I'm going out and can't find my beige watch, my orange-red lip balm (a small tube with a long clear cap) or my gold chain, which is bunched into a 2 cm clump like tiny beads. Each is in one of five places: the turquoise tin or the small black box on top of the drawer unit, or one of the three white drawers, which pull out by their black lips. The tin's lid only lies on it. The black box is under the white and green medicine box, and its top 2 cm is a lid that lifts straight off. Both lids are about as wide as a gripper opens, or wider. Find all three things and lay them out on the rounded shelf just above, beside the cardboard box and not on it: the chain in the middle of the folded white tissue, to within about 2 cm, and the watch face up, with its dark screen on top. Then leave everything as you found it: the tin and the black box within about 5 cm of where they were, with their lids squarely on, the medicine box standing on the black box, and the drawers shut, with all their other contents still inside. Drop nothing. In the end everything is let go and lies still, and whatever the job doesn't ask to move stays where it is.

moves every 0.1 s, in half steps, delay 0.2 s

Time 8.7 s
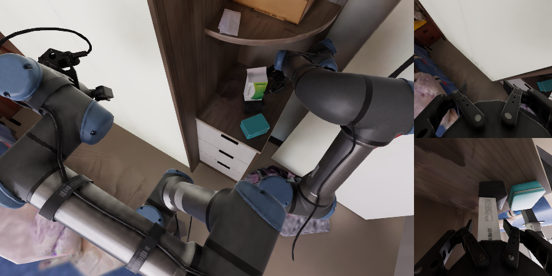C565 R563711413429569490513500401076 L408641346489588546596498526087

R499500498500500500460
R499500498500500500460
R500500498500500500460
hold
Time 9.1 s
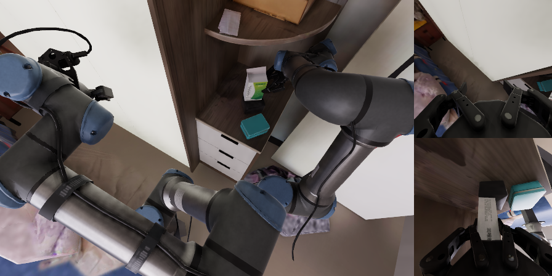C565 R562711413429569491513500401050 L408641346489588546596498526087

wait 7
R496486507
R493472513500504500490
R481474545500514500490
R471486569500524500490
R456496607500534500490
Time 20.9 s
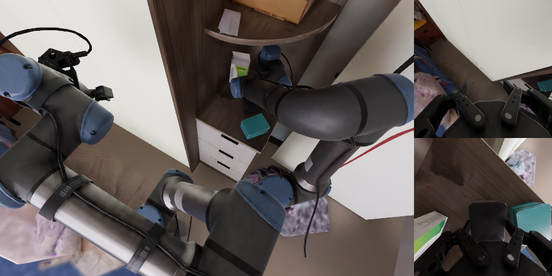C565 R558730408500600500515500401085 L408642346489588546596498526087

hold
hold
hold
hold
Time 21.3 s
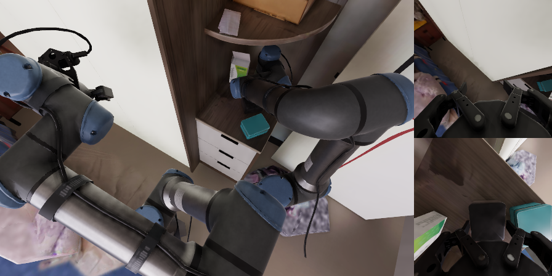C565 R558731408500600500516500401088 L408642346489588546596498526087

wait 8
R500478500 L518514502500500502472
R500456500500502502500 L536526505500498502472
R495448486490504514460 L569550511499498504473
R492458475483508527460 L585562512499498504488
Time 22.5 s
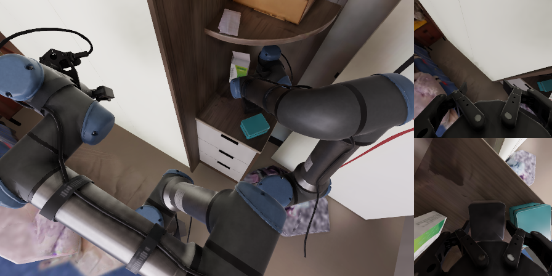C565 R558729408500600500516500401088 L410643346489588545596499527079

R486468445472508541460 L607580516501498506500
R485468426467510550460 L614584515501498506500
R484482397476496529460 L622588515503498505500
R484496385491484504460 L620586514505500503500
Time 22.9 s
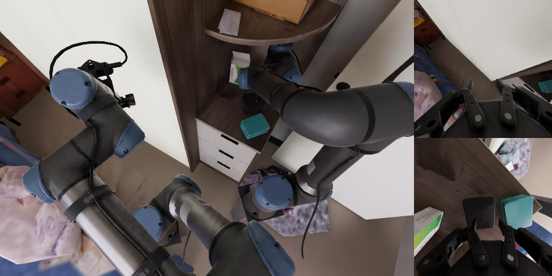C565 R556722401482598488513490401052 L426655348485588545596502528059

R487512384511466472464 L620588514508500502500
R492518397520460458479 L620588514508500502500
R495514427522462458492 L620590513508500502500
R496510448516472467500 L620588513508500500500
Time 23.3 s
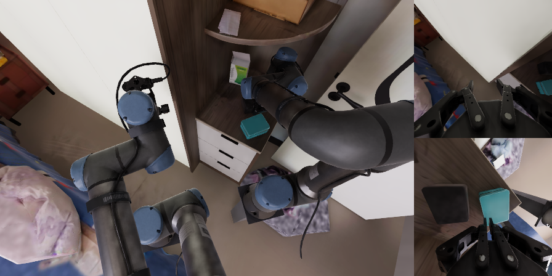C565 R554722384480596480521484404008 L445668351483586548596503528059

R497502477508486485500 L621588511509500498500
R498500489503494495500 L621588511509498498500
L621590509511498498500
L621588509511498498500
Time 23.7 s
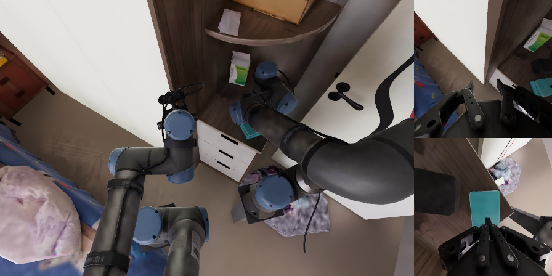C565 R553724373504599489537488408001 L467684353483584552596502528059

L621586509511498497500
L623584509511496497500
L625584510511496497500
L627580510509496498500
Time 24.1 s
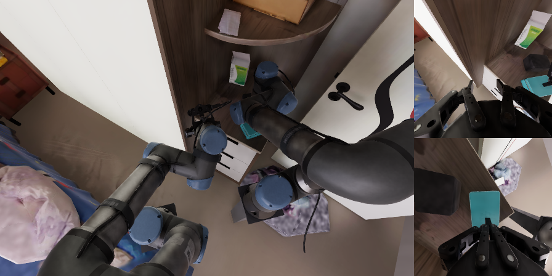C565 R553724372504599489537489408001 L492702355484580558595498530059

L620570513504496499500
L614562513500496498500
L590546511497496497500
L572536509494498499500
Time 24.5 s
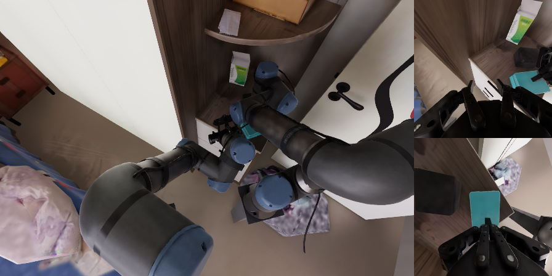C565 R553724373504599489537489408001 L514716357483577561595495532059

L536518505
L516508502
hold
hold
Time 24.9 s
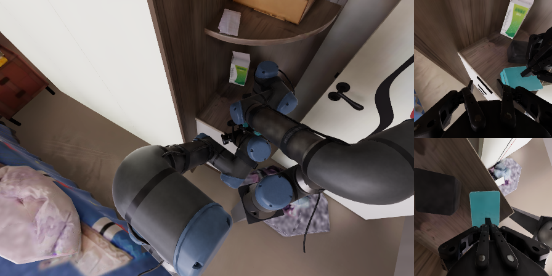C565 R553724373504599489537489408001 L525721358483579559594495534059

hold
R524502510 L523500508498498500500
R550502522499498504500 L548500516
R588504538497498505500 L591500530494496501500
R604504546496496509500 L612502537491496502500
R597504540496498507500 L612502537491496502500
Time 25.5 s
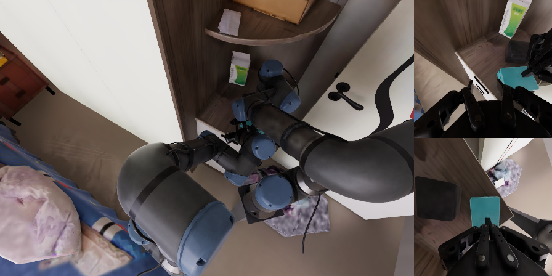C565 R558724375503599489538489408001 L531721360482580558594496535059

R577504531498498508500 L590504530494496501500
R537502515 L548502516
R517502508 L521502507
hold
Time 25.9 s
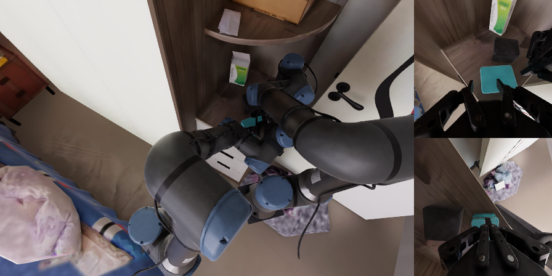C565 R574724382498599487539489409001 L548722366480582554593498537059

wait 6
R498504500 L497504512506500493500
R496508499 L492510523511500488500
R497512497 L487518536515500481500
R497514495 L486520540517500481500
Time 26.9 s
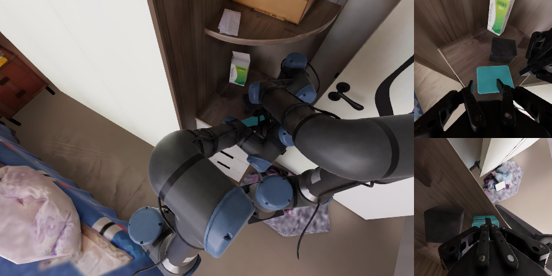C565 R575725382498599487540489409001 L550722368482582555593495537059

R497522495 L492526527512500486500
R497530497 L495530511505500495500
R499532498 L500530502
R499528498 L500528502
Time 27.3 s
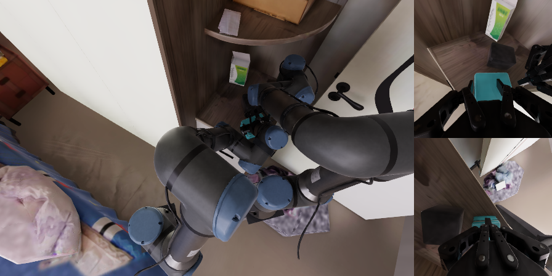C565 R574727382498599488540489409001 L548726373490578562591483536059

R499522496 L500522502
R499518496 L500516502
R499512496 L500510502
R499510498 L500508500
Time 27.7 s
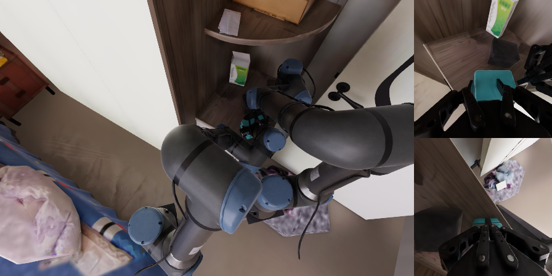C565 R574732382498599488540489409001 L548731373490578562591482536059

R499506498 L500504500
R499504498
hold
hold
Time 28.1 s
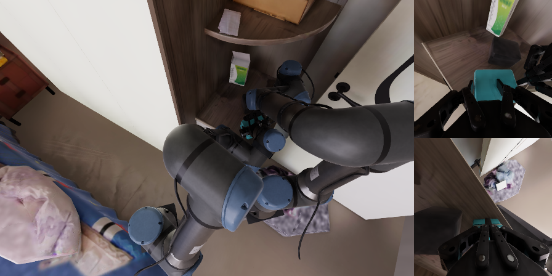C565 R574733382498599487540489409001 L548732373490578562591483536059

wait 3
R499500498 L501500502
R499500498 L503500503
R495500497 L505500503
R494498499 L507500504
R492498498 L507500504
R494498499 L505498503
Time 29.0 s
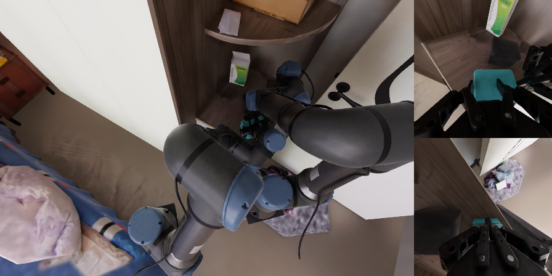C565 R573734381498599487540489409001 L549732374490578562591483536059

R495496497 L506494501
R497494497 L506492501
R497488497 L506484501
R496486499 L506478501
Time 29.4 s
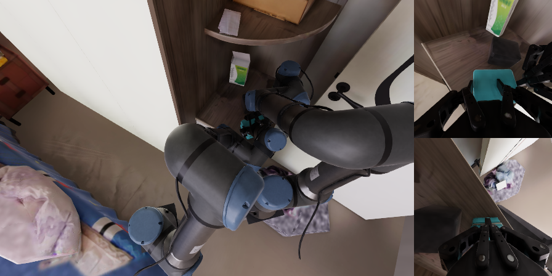C565 R573733381498599488539489409001 L549732374489578562592483537060

R496488501 L506480501
R496494501 L505488503
L505494503
L505494503
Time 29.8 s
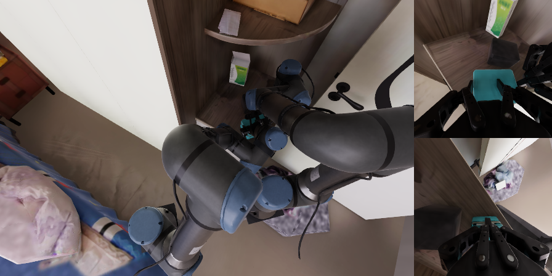C565 R573731381498599487539489409001 L549730374489578562592484537060

L505494503
L505494503
L505494503
L505494503
L505494503
L505494503
L505494503
L505494503
L505494503
R492496500 L501490502
R487494501 L497488503
R477494501 L489488503
R473498502 L483490504
R467500502 L476492505
R465500500 L474492504
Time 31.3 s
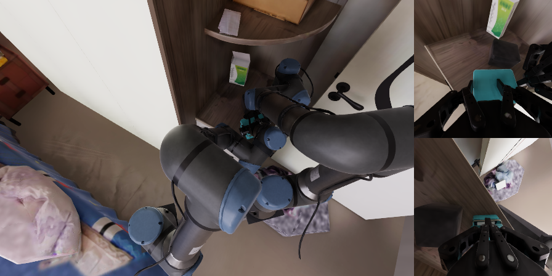C565 R571730381499599488539489409001 L547730374489578562592484537060

R465500500 L474494504
R465500500 L474492506
R465502500 L474494506
R463502501 L472492506
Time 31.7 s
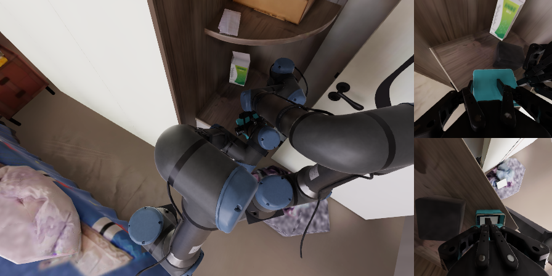C565 R566730382499599488540489409001 L542730374489578562592484537060

R465500500 L474494504
R465500502 L474492504
R465500502 L474492504
R463500501 L474492506
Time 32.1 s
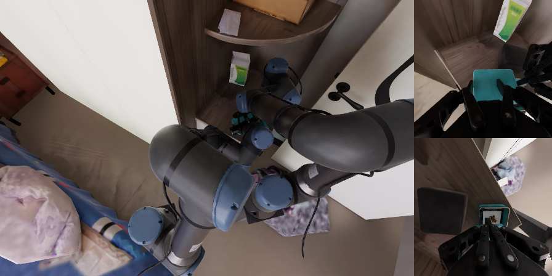C565 R560730382499599488539489409001 L536730375489578561592484537060

R462500503 L474494506
R462500503 L473494508
R462500505 L471492508
R461500507 L473492510
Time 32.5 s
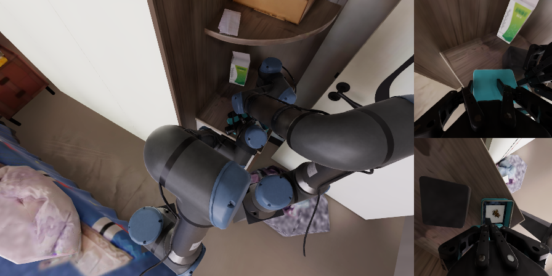C565 R555730382499599487539489409001 L530730375489578561592484537060

R461500509 L472492512
R460500511 L472494516
R459498517 L468494521
R458500523 L469494525
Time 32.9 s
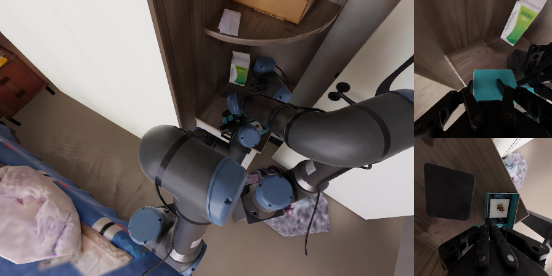C565 R549730384499599488539489409001 L525730377489578561591484537060

R457500535 L468492538
R457500543 L468494546
R458498554 L468494556
R460500556 L471496561
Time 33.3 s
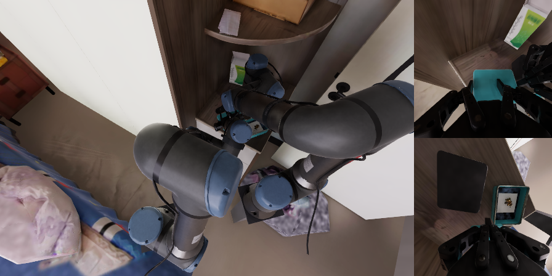C565 R542730389499599488539489409001 L518729381489578561591484537060

R464500555 L475494560
R469500552 L478496556
R477506536 L488502540
R484514525 L495510528
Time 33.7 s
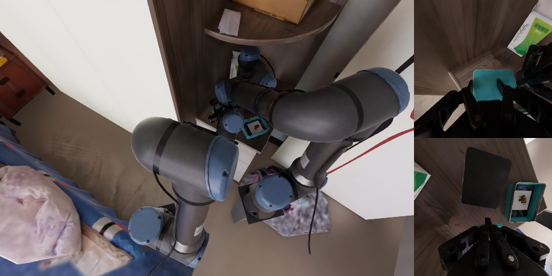C565 R536730399499599488539489409001 L512729391489578562591483537060

R490512508 L501508513
R493506504 L504500509
R494500501 L505496503
R496500501 L505496503
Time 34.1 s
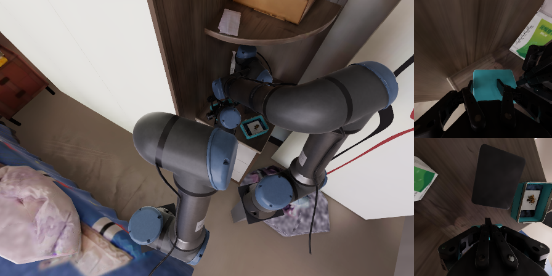C565 R534732403499599487539489409001 L510731395489578561591483537060

R496500499 L505496503
R494500499 L505496503
R494500499 L505496503
R494500499 L505496503
R494500499 L505496503
R494500499 L505496503
R494500499 L505496503
R494500499 L505496503
R494500499 L505496503
R494514499 L505510503
R496528499 L505524503
R494540499 L505536503
R494540499 L506536501
R494536499 L506530501
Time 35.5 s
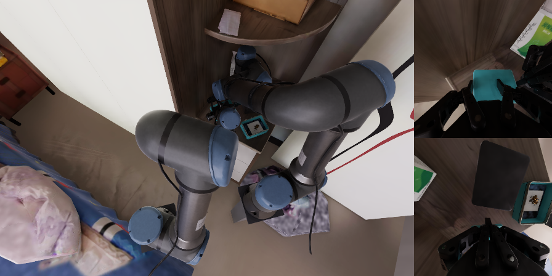C565 R534734403499599488539489409001 L510733396489578562591483537060

R494532499 L506526501
R495524497 L506520501
R495518497 L506516501
R495512497 L506508501
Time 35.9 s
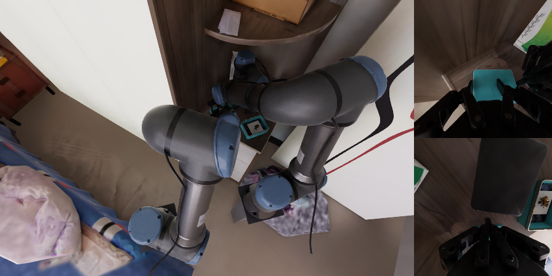C565 R534741403499599488539489409001 L510740396489578562591483537060

R494508499 L506504501
R496504499 L504500501
R500502500 L502498500
R502502500 L498498500
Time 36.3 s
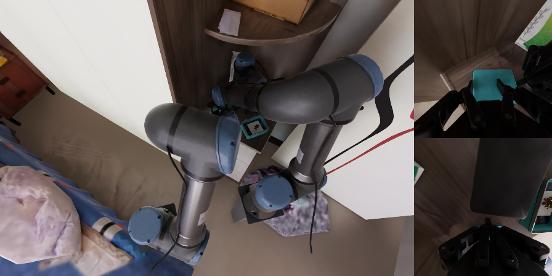C565 R534743403499599488539489409001 L510742396489578562591483537060

R503502503 L496498499
R505500503 L494496499
R507500506 L492496498
R505500503 L494496501
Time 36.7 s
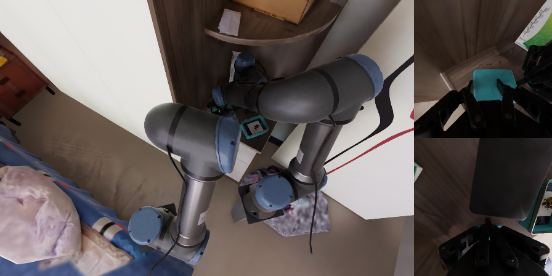C565 R535743403498599487540489409001 L510742395490578562591483537059

L498496501
L500496502
L500496502
L500496502
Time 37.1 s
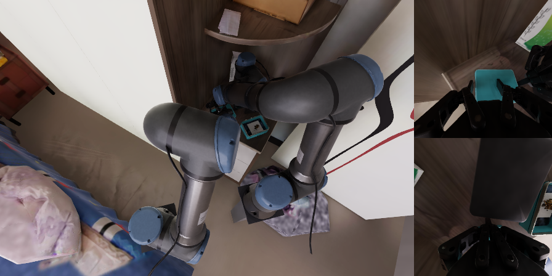C565 R535743403498599487540489409001 L509742395490578562591483537059

L500496502
L500496502
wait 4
L504486484
L506474468500502500500
R502480500 L507464452501504502500
R502462500 L506466450503506505500
